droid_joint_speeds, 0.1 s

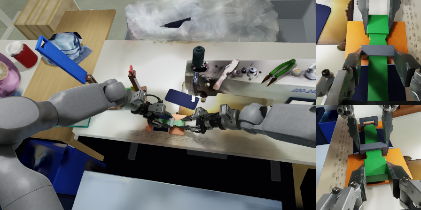R joints -151 -59 73 84 80 22 -22, 483 66 20, 10 88 -47, 99 -12 0, 30. L joints 135 56 -63 -80 -70 -17 43, 488 106 21, -6 -64 -76, -99 11 -1, 42. Camera 154 -2 870, 44 18 -88, 8 -98 -16

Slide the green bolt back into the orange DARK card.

[-0.01, -0.05, 0.02, -0.01, 0.02, -0.03, 0.03, 1.00, 0.00, 0.00, 0.00, 0.00, 0.00, 0.00, 0.00, 1.00]
